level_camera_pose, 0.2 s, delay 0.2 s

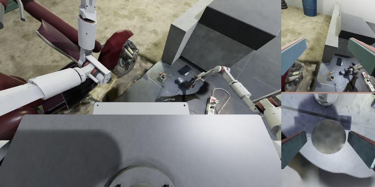R 512 901 466, -18 98 11, 51 0 86, 77. L 58 181 605, 57 44 70, 82 -18 -55, 78. Base. Camera 947, 0 93 37, 100 0 0
R628725367482598511551500586077 L515545401557544570582482445078 B500500500

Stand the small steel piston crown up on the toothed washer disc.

R628722366481598510551501586078
